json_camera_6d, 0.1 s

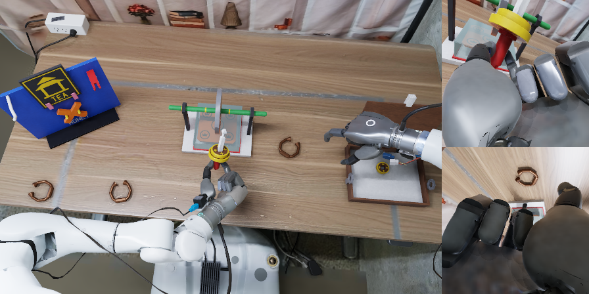R 323 8 934, -17 37 91, 50 83 -25, 60, tips -68 -129 233, -67 -204 232, -28 -136 138, -7 -141 132, 7 -153 121. L -12 43 973, -20 -93 32, 94 -8 34, 15, tips -61 155 218, -62 180 219, -32 148 126, -15 158 120, 5 161 111. Camera 1036, 0 -39 -92
{"right": {"position": [0.323, 0.008, 0.934], "rotation": [0.851, -0.410, 0.328, 0.496, 0.833, -0.246], "gripper": 0.060, "thumb": [-0.068, -0.129, 0.233], "index": [-0.067, -0.204, 0.232], "middle": [-0.028, -0.136, 0.138], "ring": [-0.007, -0.141, 0.132], "little": [0.007, -0.153, 0.121]}, "left": {"position": [-0.012, 0.043, 0.973], "rotation": [0.289, -0.362, -0.886, 0.937, -0.082, 0.339], "gripper": 0.015, "thumb": [-0.061, 0.155, 0.218], "index": [-0.062, 0.180, 0.219], "middle": [-0.032, 0.148, 0.126], "ring": [-0.015, 0.158, 0.120], "little": [0.005, 0.161, 0.111]}}

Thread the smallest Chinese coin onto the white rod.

{"right": {"position": [0.379, 0.020, 0.963], "rotation": [0.920, -0.327, 0.217, 0.380, 0.881, -0.284], "gripper": 0.057, "thumb": [-0.068, -0.130, 0.233], "index": [-0.066, -0.203, 0.232], "middle": [-0.028, -0.136, 0.138], "ring": [-0.007, -0.141, 0.132], "little": [0.007, -0.153, 0.121]}, "left": {"position": [-0.012, 0.043, 0.973], "rotation": [0.289, -0.363, -0.886, 0.937, -0.081, 0.339], "gripper": 0.000, "thumb": [-0.061, 0.155, 0.218], "index": [-0.062, 0.180, 0.219], "middle": [-0.032, 0.148, 0.126], "ring": [-0.015, 0.158, 0.120], "little": [0.005, 0.161, 0.111]}}
